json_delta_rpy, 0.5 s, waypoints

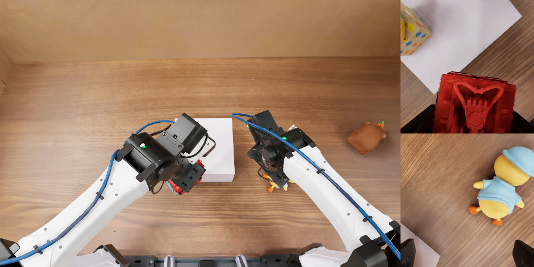R 268 -182 126, 20 -17 -97, -76 -65 -4, 79. L 231 47 203, 21 -20 -96, -67 -74 1, 53. Camera 29 6 850, 43 1 -91, -1 -100 -2

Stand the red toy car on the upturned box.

{"right": {"position": {"x": -8.7, "y": -66.1, "z": -41.1}, "rotation": {"roll": -5.4, "pitch": -0.8, "yaw": -25.1}, "grip": 0.84}, "left": {"position": {"x": 54.6, "y": -70.7, "z": 9.7}, "rotation": {"roll": -4.0, "pitch": -5.4, "yaw": 28.8}, "grip": 0.14}}
